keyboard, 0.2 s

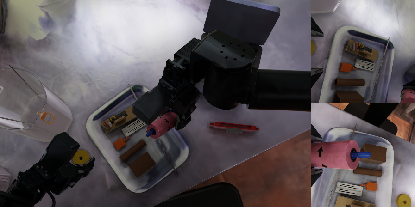R 40 904 145, -10 91 -39, -73 20 66, 43. L -179 923 56, 39 82 42, 74 -1 -67, 49. Camera 1006, 0 98 19, 100 0 0

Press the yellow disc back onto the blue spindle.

R> x43 L> a4 f9 s1 k1 j2
